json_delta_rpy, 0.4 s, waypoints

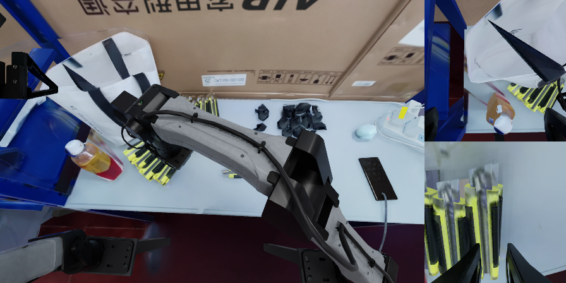R 244 126 66, 3 7 -100, -50 -86 -7, 25. L 280 353 308, 45 -2 -89, 0 -100 2, 98. Camera 65 0 556, 44 4 -90, 5 -100 -2

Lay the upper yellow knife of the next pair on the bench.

{"right": {"position": {"x": -2.6, "y": 0.8, "z": -24.9}, "rotation": {"roll": -0.3, "pitch": 0.3, "yaw": -0.2}, "grip": 0.25}, "left": {"position": {"x": -0.1, "y": 0.0, "z": 0.0}}}
